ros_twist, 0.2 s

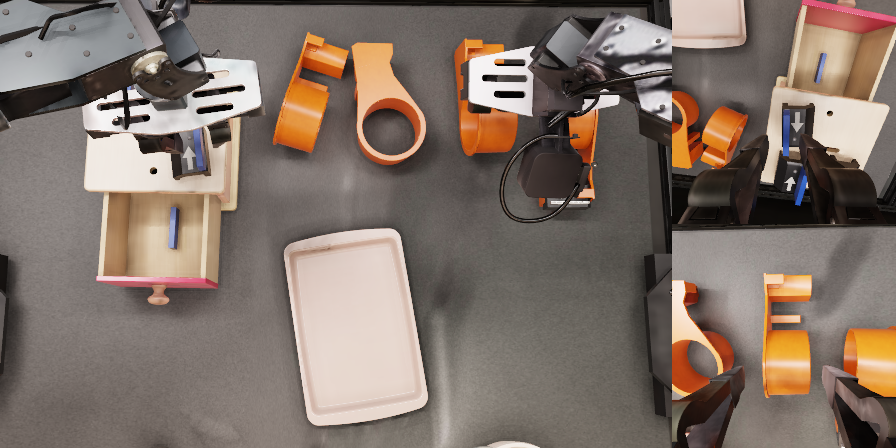R 259 -195 115, 19 10 -98, 2 -100 -10, 62. L 187 130 176, 0 -1 -100, -15 99 -1, 28. Camera 0 3 833, 16 -2 -99, 0 -100 2

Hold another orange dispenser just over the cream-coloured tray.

right_twist: {linear: {x: 0.000, y: 0.000, z: 0.000}, angular: {x: 0.00, y: 0.00, z: 0.00}}
right_gripper: {position: 0.063}
left_twist: {linear: {x: -0.004, y: 0.003, z: -0.012}, angular: {x: 0.04, y: 0.03, z: -0.01}}
left_gripper: {position: 0.029}
